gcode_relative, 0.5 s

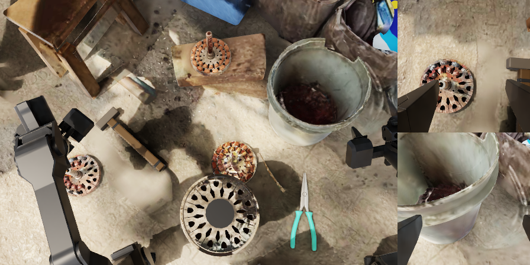R 310 -240 264, 77 17 -61, 21 -98 0, 86. L 282 489 218, 28 39 -88, 81 -59 -1, 56. Camera 75 86 980, 30 8 -95, 2 -100 -8

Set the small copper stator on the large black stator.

T1 G91 G1 X-104.9 Y92.9 Z-57.9 A1.5 B-5.2 C25.6 S86.0
T2 G91 G1 X-0.1 Y0.1 Z-0.3 A0.0 B0.0 C0.0 S56.7
